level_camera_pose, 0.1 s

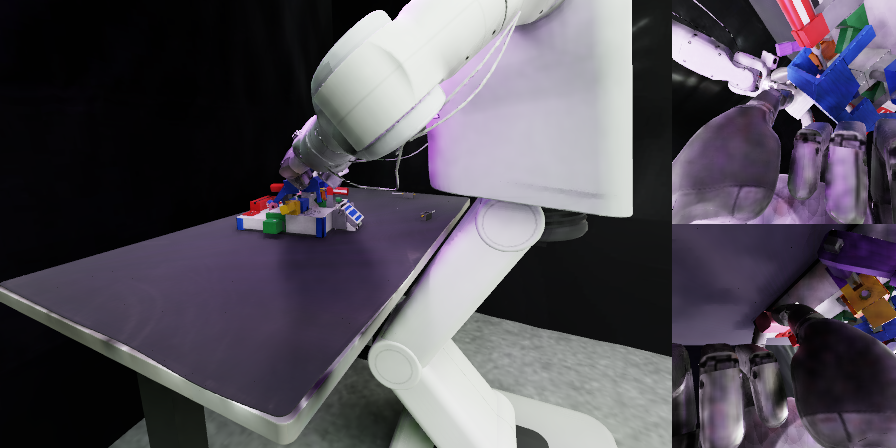R -102 190 1079, -18 87 -47, 94 1 -34, 15, tips -36 -84 195, -34 -105 195, -18 -75 99, 1 -78 90, 19 -87 80. L -60 97 895, 27 51 82, -96 14 24, 17, tips -41 83 194, -40 109 195, -17 75 101, 3 76 93, 21 82 84. Camera 243, 0 26 97, 100 0 0
R474548520482587453594501466015t500500500i500500500m500500500r500500500l500500500 L485524474527551582404514524017t500500500i500500500m500500500r500500500l500500500

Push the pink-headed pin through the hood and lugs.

R474548519482587453594501467000 L485524474527551582404514524000i500499500
